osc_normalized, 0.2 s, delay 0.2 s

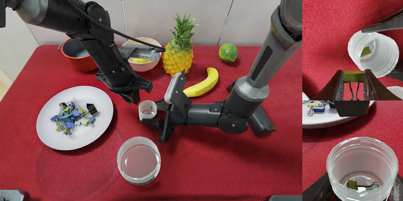R 265 -8 26, 30 85 -44, 94 -33 -1, 51. L 277 37 85, -2 -28 -96, -46 -85 26, 18. Camera -2 -22 458, 59 2 -81, 2 -100 -1

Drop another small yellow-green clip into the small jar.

[0.000, 0.000, 0.000, 0.000, 0.000, 0.000, 0.06, -0.006, -0.041, -0.013, -0.015, 0.011, 0.023, 0.76]
